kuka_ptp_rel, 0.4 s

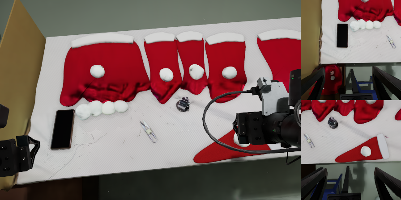R joints -12 80 96 -83 -4 -10, 285 -278 291, 39 -2 -92, -3 -100 1, 79. L joints 13 78 99 -84 7 11, 279 276 320, 48 -1 -88, 1 -100 2, 80. Camera 151 -14 748, 45 -4 -89, -10 -99 -1

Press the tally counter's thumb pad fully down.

R: PTP_REL {A1 -0.34, A2 -0.01, A3 -0.02, A4 0.12, A5 -0.38, A6 -0.23}
R: GRIP(79.5)
L: GRIP(79.7)
